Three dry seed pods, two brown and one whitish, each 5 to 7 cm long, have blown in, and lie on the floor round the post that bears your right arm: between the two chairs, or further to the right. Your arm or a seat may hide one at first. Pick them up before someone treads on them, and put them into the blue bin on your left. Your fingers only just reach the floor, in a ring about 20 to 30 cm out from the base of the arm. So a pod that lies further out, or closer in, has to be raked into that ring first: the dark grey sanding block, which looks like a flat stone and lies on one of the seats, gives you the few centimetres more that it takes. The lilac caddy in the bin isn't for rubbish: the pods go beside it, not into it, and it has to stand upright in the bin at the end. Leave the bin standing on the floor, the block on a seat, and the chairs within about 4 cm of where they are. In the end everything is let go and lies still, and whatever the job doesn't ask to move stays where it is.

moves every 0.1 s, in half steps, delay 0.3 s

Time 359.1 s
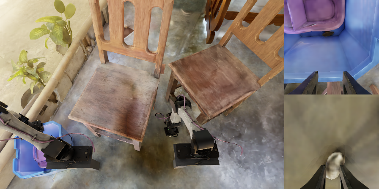C562 R555841338494600495594507533017 L344756317495600504472495596030

R500500506502440500500
R500500504502440500500
R500500504502440500500
R500500504502440500500
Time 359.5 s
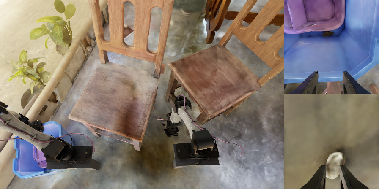C562 R556841337495600494581508557017 L344756317495600504472495596030

R500500506504440500500
R498500508504440500500
R498500506504438500500
R498500506504454500500
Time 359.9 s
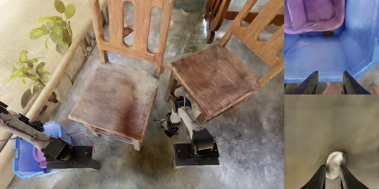C562 R557841337495600492563509577017 L344756317495600504472495596030

R500500504504472500500
R500500504502484500500
R500500504502492500500
hold
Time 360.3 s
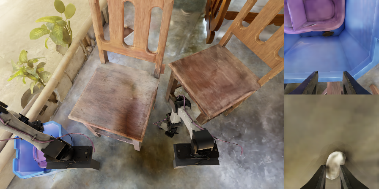C562 R557841337496600492545509589017 L344756317495600504472495596030

R500500504
hold
hold
hold
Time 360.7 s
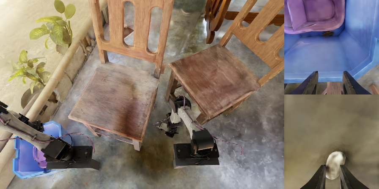C562 R557841337497600492540508591017 L344756317495600504472495596030

hold
hold
hold
R500500500500500498505
